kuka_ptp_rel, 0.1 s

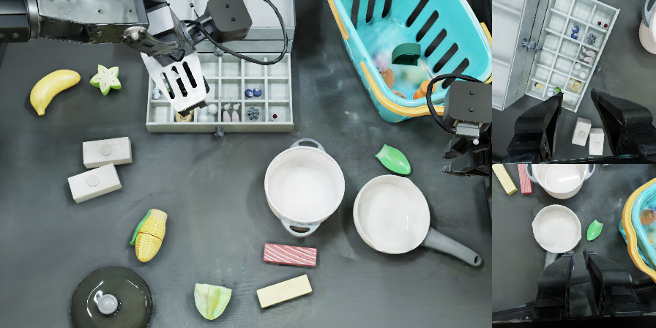R joints -6 -51 59 -2 54 4, 23 -273 147, 7 45 -89, 99 -16 0, 11. L joints 18 7 15 7 53 -9, 153 74 120, 17 -23 -96, -91 -41 -6, 37. Camera -254 -2 850, 36 -1 -93, 0 -100 1

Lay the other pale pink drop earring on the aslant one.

R: GRIP(10.6)
L: PTP_REL {A1 2.43, A2 -2.46, A3 2.09, A4 -4.72, A5 0.09, A6 11.85}
L: GRIP(39.1)
